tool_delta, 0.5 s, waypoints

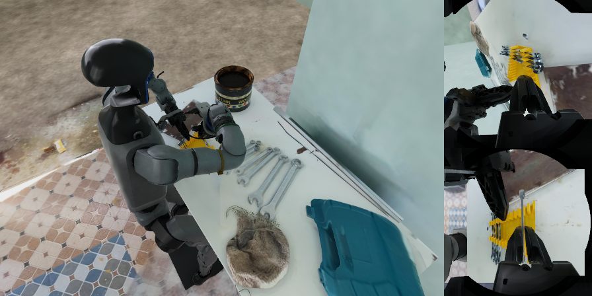R -76 742 647, -44 85 30, 82 24 52, 5. L -125 754 648, 50 54 -68, -21 83 51, 0. Camera 783, 0 78 62, 100 0 0

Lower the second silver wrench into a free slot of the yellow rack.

R496502501497501504495 L500500500499501501500
